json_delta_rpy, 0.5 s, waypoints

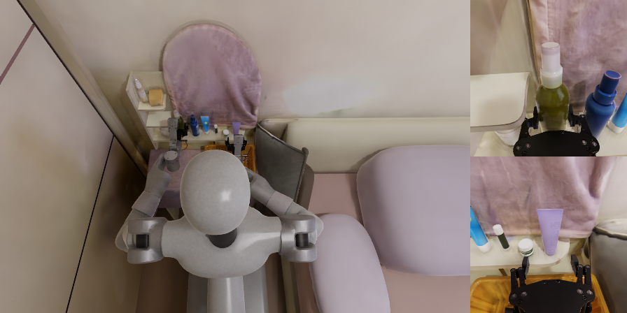R 559 -53 47, 97 1 -26, 2 -100 0, 71. L 626 236 79, 97 1 -26, 1 -100 0, 47. Camera -162 -22 1141, 50 -2 -87, -1 -100 2

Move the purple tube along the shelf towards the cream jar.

{"right": {"position": {"x": 14.0, "y": -0.2, "z": 0.0}, "rotation": {"roll": 0.0, "pitch": -0.1, "yaw": 0.0}, "grip": 0.66}, "left": {"position": {"x": -0.1, "y": -0.5, "z": -0.7}, "rotation": {"roll": -0.3, "pitch": 0.0, "yaw": -0.3}, "grip": 0.45}}
